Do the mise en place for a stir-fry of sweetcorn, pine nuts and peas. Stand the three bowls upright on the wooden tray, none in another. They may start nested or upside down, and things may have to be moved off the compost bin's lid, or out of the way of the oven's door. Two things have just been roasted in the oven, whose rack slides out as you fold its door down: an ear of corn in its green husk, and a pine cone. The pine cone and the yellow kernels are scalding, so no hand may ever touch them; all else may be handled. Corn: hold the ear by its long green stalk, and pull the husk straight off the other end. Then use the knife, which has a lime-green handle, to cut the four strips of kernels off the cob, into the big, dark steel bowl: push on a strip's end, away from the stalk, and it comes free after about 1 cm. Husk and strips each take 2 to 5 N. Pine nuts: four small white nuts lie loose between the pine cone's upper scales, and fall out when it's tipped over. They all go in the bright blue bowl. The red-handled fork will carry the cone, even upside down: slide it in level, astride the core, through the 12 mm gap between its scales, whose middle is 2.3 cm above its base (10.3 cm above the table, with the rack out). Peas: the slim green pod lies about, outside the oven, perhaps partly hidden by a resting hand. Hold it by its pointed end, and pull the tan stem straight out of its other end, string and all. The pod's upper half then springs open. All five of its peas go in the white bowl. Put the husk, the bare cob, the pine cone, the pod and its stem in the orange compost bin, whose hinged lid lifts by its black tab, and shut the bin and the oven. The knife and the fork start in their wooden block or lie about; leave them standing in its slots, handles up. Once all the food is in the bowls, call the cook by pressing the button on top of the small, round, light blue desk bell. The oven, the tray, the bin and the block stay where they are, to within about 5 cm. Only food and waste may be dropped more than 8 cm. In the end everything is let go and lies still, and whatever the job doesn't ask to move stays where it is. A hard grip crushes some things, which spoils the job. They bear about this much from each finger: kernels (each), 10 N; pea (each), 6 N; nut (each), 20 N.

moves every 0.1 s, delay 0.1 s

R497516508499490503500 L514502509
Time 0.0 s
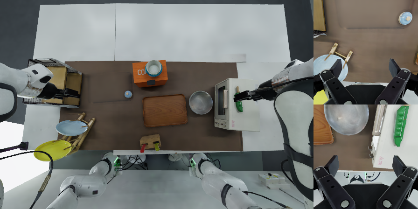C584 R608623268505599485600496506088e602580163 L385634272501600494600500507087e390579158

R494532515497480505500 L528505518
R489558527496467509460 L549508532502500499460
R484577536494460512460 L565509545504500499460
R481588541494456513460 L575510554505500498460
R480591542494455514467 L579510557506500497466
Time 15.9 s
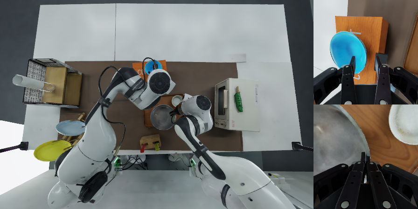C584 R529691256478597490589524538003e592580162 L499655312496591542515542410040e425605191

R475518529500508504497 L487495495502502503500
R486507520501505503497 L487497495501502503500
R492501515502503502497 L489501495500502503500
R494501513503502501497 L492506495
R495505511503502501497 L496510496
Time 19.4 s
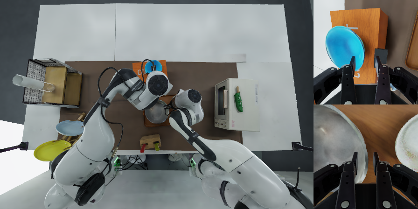C584 R524697263478597490593524527028e591584174 L495660312493591542510542410040e423603191

R570472441501507454500 L498520517502499498500
R575479443503508451532 L498510513503499498500
R578484448504507450532 L499502510503499498500
R581484462506507450532 L499499507503499499500
R582484472507506450519 L499498506
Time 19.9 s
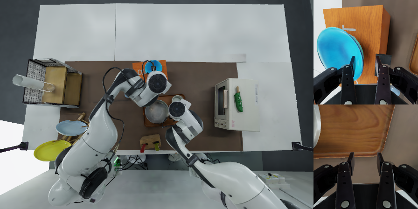C584 R547688244531594487594472520046e589580161 L495667315493591541511542410040e424606194

R582482486508505451507 L499499506
R581481495509504451500 L500499506
R581481512510503451500 L500499505
R581482526510502451500 L499500503
R576482544509500455500 L500501502501500499460
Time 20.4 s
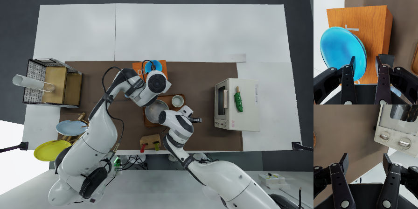C584 R577681238579560490561421510059e587582165 L495666316494590543512543411040e424606194

R571482557509500459500 L500502500500500500460
R560482572508500468500 L500502499500500500460
R550482581507500475500 L500502498500500500474
R539483587506500483500 L500501498500500500489
R531483590505500488500 L499501498499500500495
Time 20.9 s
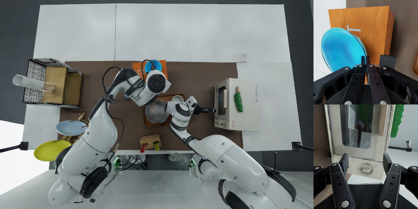C584 R602676258597522493522403503059e586590184 L495666317494590544512544411004e424606194

R524484579503499491500 L499501497499500500495
R520485568501499493500 L499501497499500500495
R523489545500499495500 L499501497
R528491527500499496500 L499501497
R531492514500499496500 L499501497
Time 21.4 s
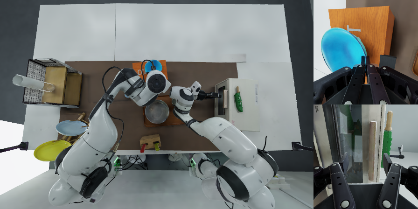C584 R611674281599515493515401499059e586600197 L495666317494590544512544411004e424606194

R533493510500498497500 L499501497
R530494509500497497500 L499501497
R528494507500496497500 L499501497
R520493506500496497500 L499501497
R514492505500495497500 L499501497
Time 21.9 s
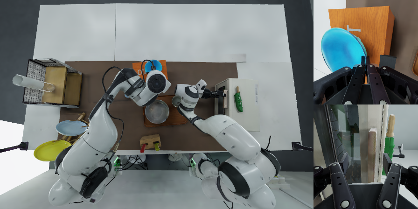C584 R620675283598514490514401499059e588601198 L495666317494590544512544411004e424606194

R509491505500495498500 L499501498
R507490505500495498500 L499501498
R507489505500495497500 L500501498
R507489505500495497500
R507491503500496498500
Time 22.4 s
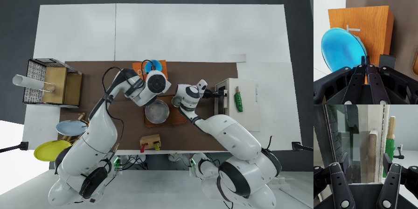C584 R621675284599513491513401499059e589600198 L495666317494590544512544411004e424606194

R505494501
R503496500500498500460
R500498500500499500460
R499500500500500500460
R498501501500500500460
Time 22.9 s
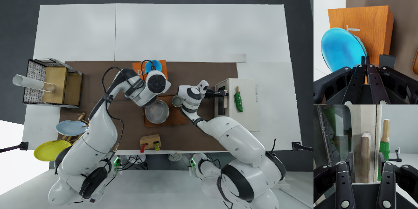C584 R623672284599512494512401499036e590598196 L495666317494590544512544411004e424606194

R499502501500500500471
R500502501500501500481
R500501501500501500484
R500501501500501500484
R500501501500501500484
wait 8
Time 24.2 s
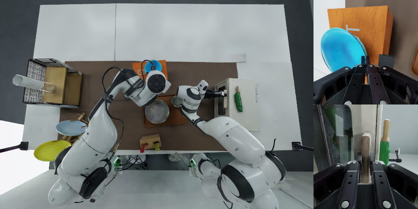C584 R622672284599512494512401500015e590598196 L495666316494590543512544411004e424606194

hold
hold
hold
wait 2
R491503502 L498485499
R482505503 L495470497
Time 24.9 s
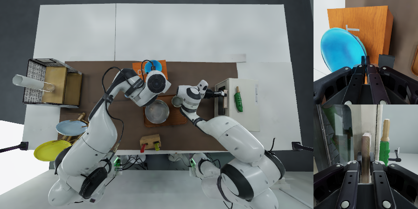C584 R622672284599512494512401500015e590599197 L495666316494590543512543411004e423605193

R473508503 L483464488
R464511504 L473459483502502500495
R456515504 L462464476503503500495
R450519505501498503490 L452472470504503500495
R447523505501497504490 L453479470504503500495
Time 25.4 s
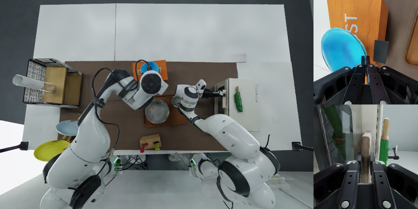C584 R620673284599509491509400500016e588602199 L488659310493591540513540410004e419599188

R447527505501497504490 L458483471505503499495
R449531505501498505490 L473486481505503499496
R452533504501498505484 L487488491505504499495
R455537503501499505484 L498489500505504498496
R458539503501499505483 L505489507505504498496
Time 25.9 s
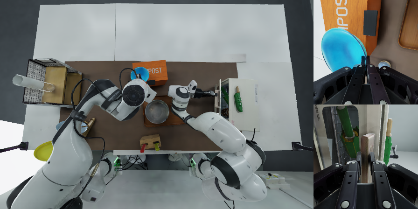C584 R608677285599508493508400500017e583607203 L474657299491592539514540409004e410588176

R462541502501499505490 L507489510505504498496
R466542502501499505490 L507487511505504498496
R474536501501499505490 L505488510504503499496
R482529500501500505490 L503490507503502499496
R489522500502500505490 L502493504
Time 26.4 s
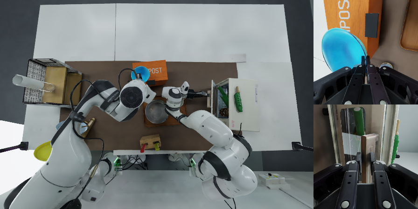C584 R598685286600507494507400501018e578614206 L475655300494591542512542410004e410587175

R493518499502501505490 L501495503
R494517499502500505490 L500498502
R494516499502500505490 L500499502
R494516499502500505490 L500500502
R494516499502500505490 L500500502
R494516499502500505490 L500500502
R494516499502500505490 L499501502
R494516499501500505490 L499501502
R495516499501500505490
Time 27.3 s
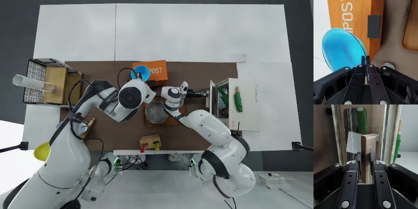C584 R597686286599508493508400501017e577615207 L475653301495590543512544411004e409587175

R495516499501500505490
R495516499501500505490
R495516499501500505490
R495516499501500505490
R495516499501500505490
R495516499501499504490
R495516499501499504490
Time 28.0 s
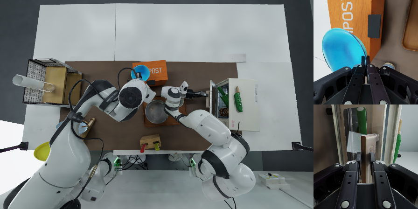C584 R597686286599508493508400501017e577615207 L475654301495590543511544411004e410587175

R497509499501499504529
R499503499501499503529
R502496499501499503540
R505489498501500502540
R507484496501500506533
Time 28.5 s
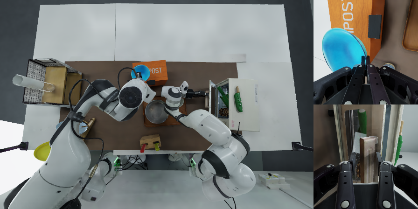C584 R597687287599510494510400500043e578615207 L475654302495590543511544411004e410587175

R508481494501499510521
R509484492501499516508
R510488488501499521500
R512494486501498526500
R512500484501498529500
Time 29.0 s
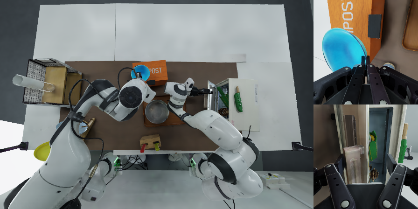C584 R601684290595529492529404497070e583608203 L475654302495590543511544411004e410587175

R509504483501497525500
R505507481500498519500
R497515481499498510500
R490522481499498504500
R485529482
